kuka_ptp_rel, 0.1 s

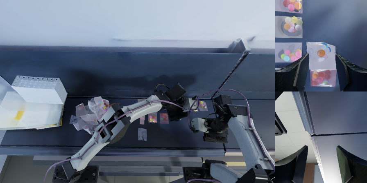R joints -5 68 52 -74 0 -89, 166 -358 115, -1 0 -100, 100 -9 -1, 57. L joints -55 142 122 -34 21 28, 301 -201 49, 1 -65 -76, -100 -1 -1, 53. Camera -83 35 898, 53 -1 -85, 1 -100 2

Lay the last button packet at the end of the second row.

R: GRIP(56.7)
L: PTP_REL {A1 -0.04, A2 -0.12, A3 -0.09, A4 0.11, A5 0.00, A6 -0.04}
L: GRIP(49.8)
